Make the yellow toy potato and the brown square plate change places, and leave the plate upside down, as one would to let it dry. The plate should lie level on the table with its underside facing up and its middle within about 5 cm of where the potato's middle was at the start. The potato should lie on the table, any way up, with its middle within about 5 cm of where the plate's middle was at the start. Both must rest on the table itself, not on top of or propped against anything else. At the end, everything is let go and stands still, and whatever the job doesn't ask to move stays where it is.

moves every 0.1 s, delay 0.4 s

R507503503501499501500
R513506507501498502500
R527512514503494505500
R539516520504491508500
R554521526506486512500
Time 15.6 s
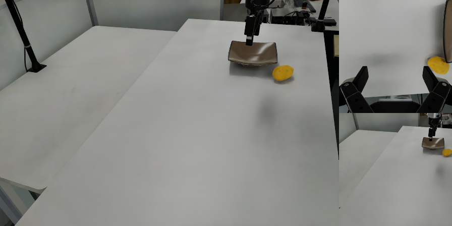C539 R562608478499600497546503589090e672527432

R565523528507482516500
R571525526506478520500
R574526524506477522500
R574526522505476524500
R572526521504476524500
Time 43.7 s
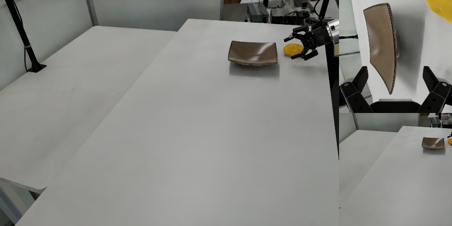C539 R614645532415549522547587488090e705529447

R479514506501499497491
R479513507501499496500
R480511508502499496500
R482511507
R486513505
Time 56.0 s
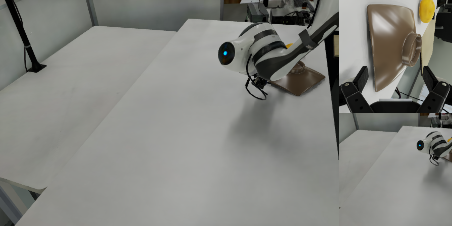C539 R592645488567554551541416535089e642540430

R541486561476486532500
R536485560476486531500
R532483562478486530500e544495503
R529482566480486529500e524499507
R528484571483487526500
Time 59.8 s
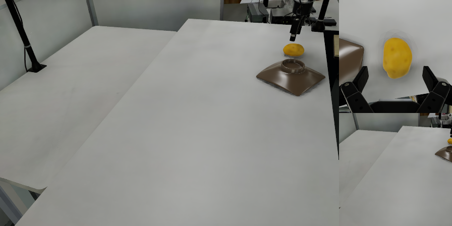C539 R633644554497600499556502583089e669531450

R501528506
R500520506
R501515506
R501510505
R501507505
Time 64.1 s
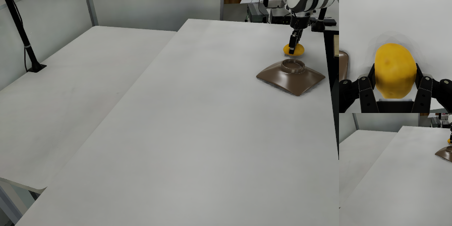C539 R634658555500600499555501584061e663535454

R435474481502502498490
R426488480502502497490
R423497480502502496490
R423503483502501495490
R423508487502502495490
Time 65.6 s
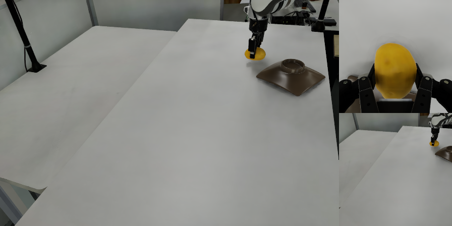C539 R584653538501600498553502585061e648540450

R493506508502501502490
R493505508502501502490
R494505508
R494505507
R494505507
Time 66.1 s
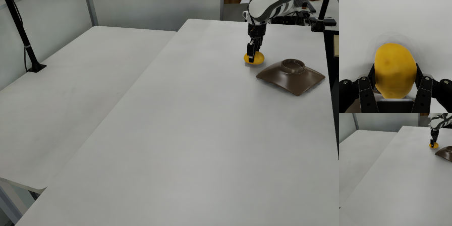C539 R583658538502600498554501584060e646542451

R495505506
R497503504
R498501503
hold
hold
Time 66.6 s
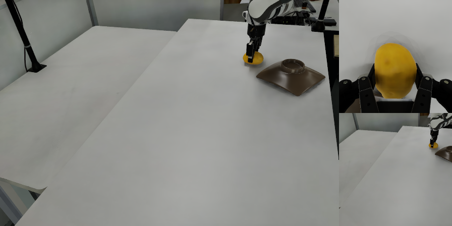C539 R583659539500600499555501584060e645543451

hold
hold
hold
R500500499500500500530
R500500499500500500530
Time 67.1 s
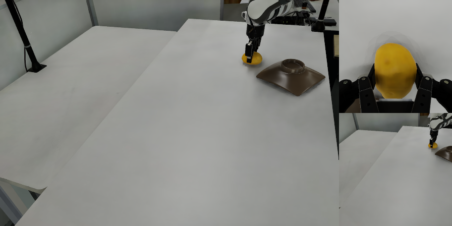C539 R582659540500600500555500584060e645544452

R500500499500500500530
R501500499500500500522
R501500499500500500508
hold
hold
hold
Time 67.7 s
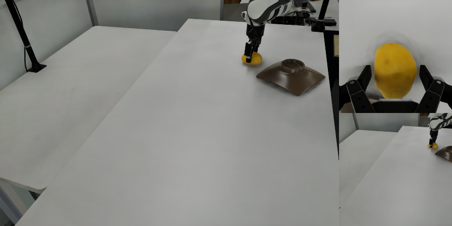C539 R582659540500600500555500584086e645544452

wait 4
R501490499
R501481499
R502462498
R504445497
R510435494
R515430492
R517440490500500497500
R517451490500501496500
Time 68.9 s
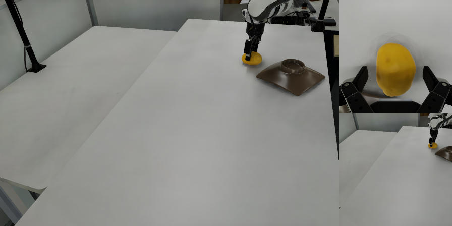C539 R581655541498600500555501584090e647542451

R515468491500501496500
R513480494500500496500
R511490496500500496500
R510495497501500495500
R509497497501500495500
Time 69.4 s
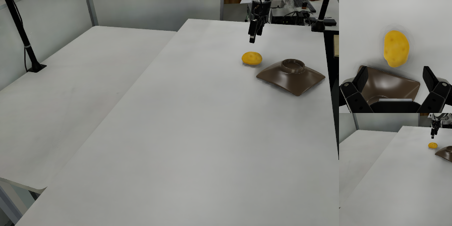C539 R583634539497600499555502584090e655536448

R508497497501500496500
R508497497500500496500
R509497498500500496500
R507497498500500497500
R504497498
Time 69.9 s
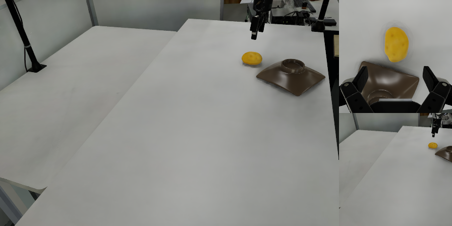C539 R584631538497600499555502584090e657534447

R502497499
R501498499
hold
hold
hold
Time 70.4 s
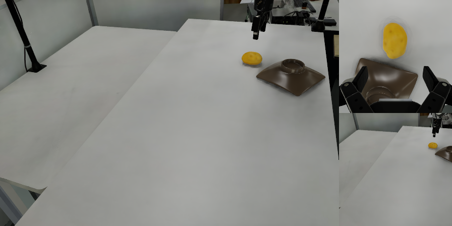C539 R586631538500600500555500584090e658534446

hold
hold
hold
hold
hold
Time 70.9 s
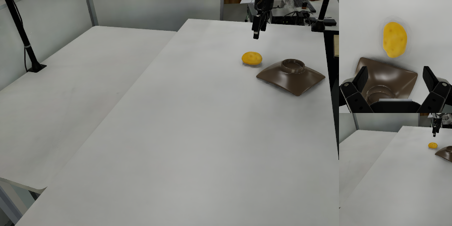C539 R586630538500600500555500584090e658534446

hold
hold
hold
hold
hold
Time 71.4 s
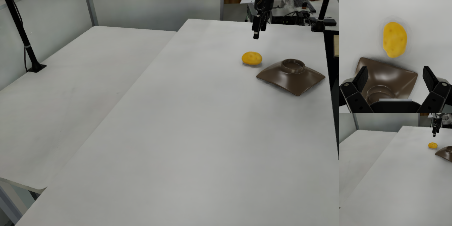C539 R586630538500600500555500584090e658534446

hold
hold
hold
hold
hold
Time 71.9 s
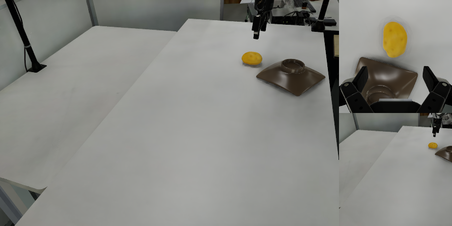C539 R586630538500600499555500584090e658534446

done
